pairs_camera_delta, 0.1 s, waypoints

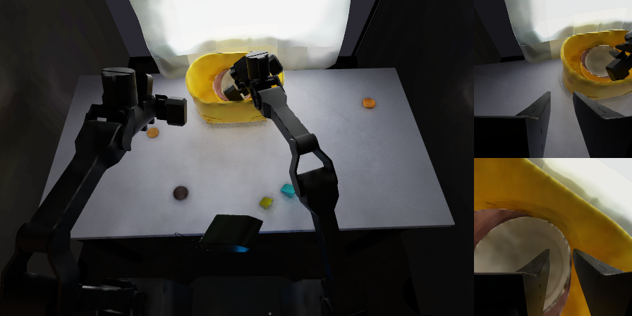R 36 -270 919, -18 -52 83, 80 -57 -18, 24. L -199 -145 705, 12 -46 88, 99 12 -7, 24. Camera 800, -1 -46 -89

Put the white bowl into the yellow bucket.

R: position x=+0 y=+0 z=+0 rotation rx=-0.2 ry=-0.1 rz=+0.1 grip=-1 | L: position x=+0 y=+0 z=+1 rotation rx=+0.1 ry=+0.1 rz=+0.1 grip=+1
